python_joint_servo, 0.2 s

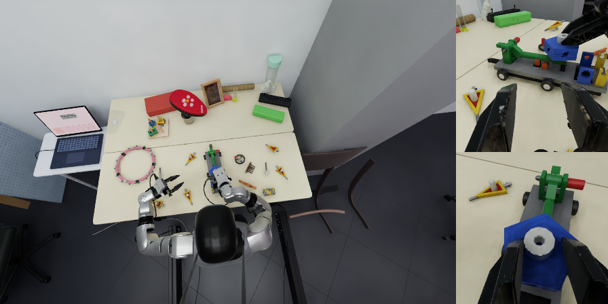R joints -37 -20 33 -29 75 54 -64, 304 6 99, 80 32 -50, 38 -93 1, 33. L joints -11 60 -4 13 -51 -7 -69, 276 187 121, 49 -86 -14, -87 -49 0, 37. Camera 45 -41 994, 38 -2 -93, -9 -100 -2
right.servo_j([-0.641, -0.350, 0.574, -0.506, 1.306, 0.943, -1.117])
right.gripper.move(0.033)
left.servo_j([-0.185, 1.049, -0.062, 0.222, -0.896, -0.119, -1.202])
left.gripper.move(0.037)

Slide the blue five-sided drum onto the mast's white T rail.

right.servo_j([-0.631, -0.354, 0.561, -0.540, 1.345, 0.961, -1.155])
right.gripper.move(0.031)
left.gripper.move(0.038)
